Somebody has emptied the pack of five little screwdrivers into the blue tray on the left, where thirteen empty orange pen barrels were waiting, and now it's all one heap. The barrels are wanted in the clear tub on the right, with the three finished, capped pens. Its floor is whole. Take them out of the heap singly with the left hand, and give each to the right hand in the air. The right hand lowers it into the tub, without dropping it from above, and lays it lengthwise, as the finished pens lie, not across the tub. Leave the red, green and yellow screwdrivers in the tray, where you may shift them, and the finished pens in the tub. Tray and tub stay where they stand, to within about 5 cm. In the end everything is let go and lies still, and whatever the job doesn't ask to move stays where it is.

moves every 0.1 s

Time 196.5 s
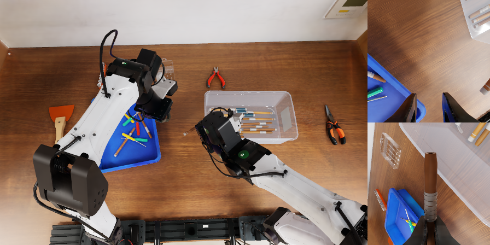C569 R517663312469569566540572443008 L485659314531595495586470458024

R528490510492511504493 L482501505502478504500
R524490510493510504493 L483499504502481503500
R525490511493510504493 L482500503502480504500
R529491511492511504493 L481500505502478504500
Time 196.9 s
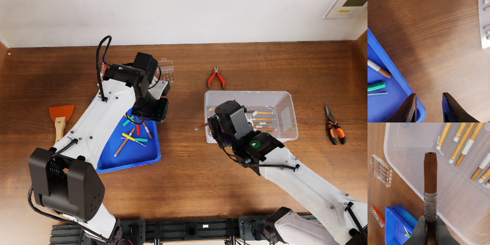C569 R528663314476576561533565432008 L482661315528596500593473475024

R525492510493510503493 L482499504502481504500
R525492510493510503493 L481500505502479504500
R528494511491511502493 L480501505502478504500
R525496511493510502493 L482500504502480504500
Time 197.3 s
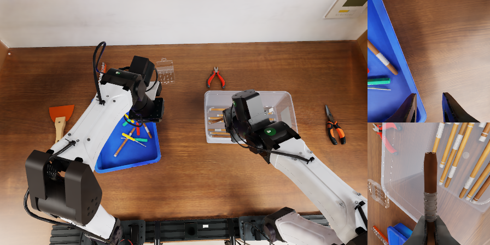C569 R539661317483581556523559423008 L478664315524597503597476493024

R526499512492510502493 L481500504502479504500
R530502510489511501493 L480501505503478504500
R526501510491509501493 L481500505503481504500
R526500511492509501493 L480500505502480504500
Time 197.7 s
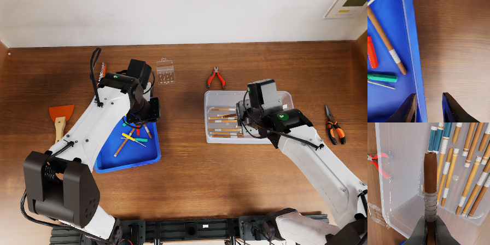C569 R549662319489586549513551415008 L474667316520598506597480510024

R526501510491509501493 L481500505502480504500
R526501511491509501493 L481500505503480504500
R522501510492507500493 L482499504503482504500
R518501508494505500493 L484498504503484504500
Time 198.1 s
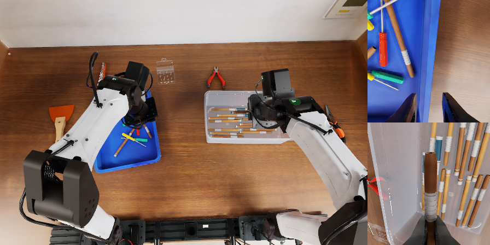C569 R559662321493590542504542410008 L471669317515599508595483526024

R515501507495504500493 L485497504503486504500
R512502505495503500493 L486496504503487503500
R509501505496503500493 L487496504503489503500
R508501505496502500493 L488496504503490503500
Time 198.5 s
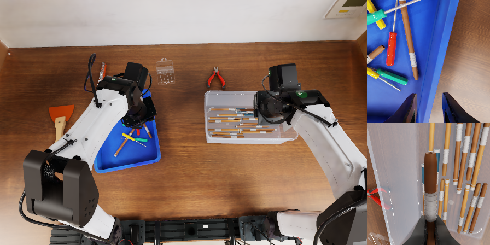C569 R563662322495592539500539408008 L469670317512599509592485536024

R507501505497502500493 L489496504503491503500
R508502505497502500493 L489497503503492502500
R508502504496502499493 L488498503503492502500
R506502503496502499493 L489498503503493502500
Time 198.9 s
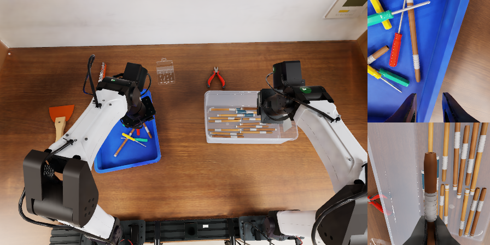C569 R566662322496593536497536407008 L468671318511599510590486541024

R503502503 L491496503503495502500
R501501502 L492495503503496502500
R501501502 L493495502503497502500
R501502502 L493495502503497502500
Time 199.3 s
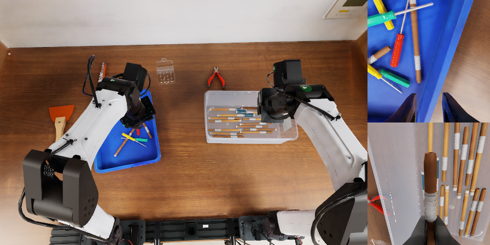C569 R566662322496593536497536407008 L467671318510599510590487542024

R501502502 L493495502503497502500
R501502501 L494495502503498502500
L496495502503498501500
L498497501
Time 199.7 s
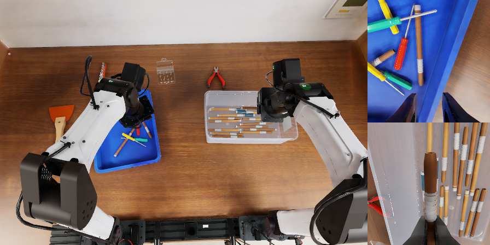C569 R566662323496594535497534406008 L466670318508599513589487544024

hold
hold
hold
hold
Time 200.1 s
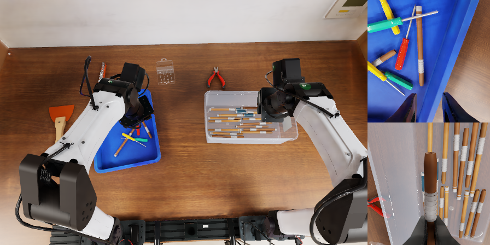C569 R566662323496594534497534406008 L466670318508599513589487544024

hold
R500515499495500500493 L499511505499500501500
R500530498490500500493 L498521510498500503500
R500531497490500500493 L497524508497500503500
R500533495489500500493 L496534506494500504500
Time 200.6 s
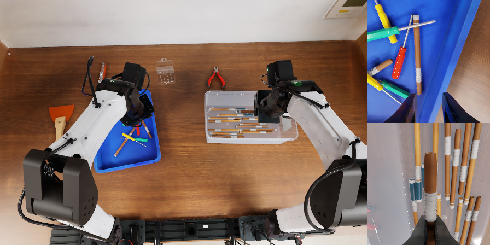C569 R566670322497597525497525403008 L466672322507599516588487545024

R500533494489500500493 L496537507494500505500
R500530494490500500493 L496534505494500504500
R500528492491500500493 L497536501492500504500
R500523493493500500493 L498535499492501503500
